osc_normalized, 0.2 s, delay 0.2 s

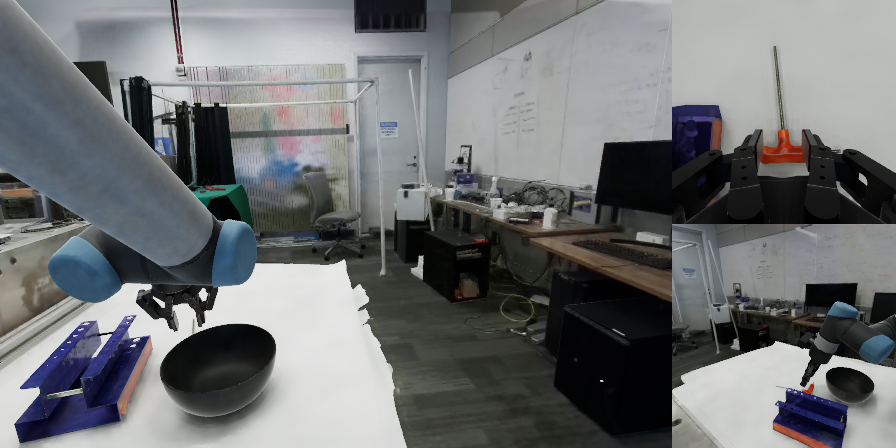R 670 109 65, 37 13 -92, 35 -94 1, 36. Camera 110 -224 367, 97 7 -21, 6 -100 -4

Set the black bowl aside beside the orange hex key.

[-0.234, -0.050, 0.082, -0.097, 0.142, -0.018, 0.16]
